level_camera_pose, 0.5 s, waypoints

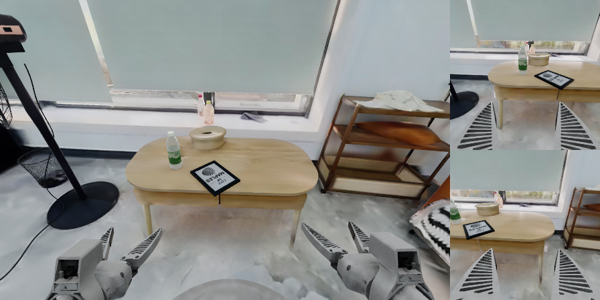R 282 436 302, -2 36 93, 100 -1 3, 119. L -234 447 289, 0 37 93, 100 0 0, 119. Base. Camera 597, 0 54 84, 100 -1 0
R570609326498536593600499503119 L441612322500537593600500500119 B500500500

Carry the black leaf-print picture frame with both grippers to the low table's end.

B526499505
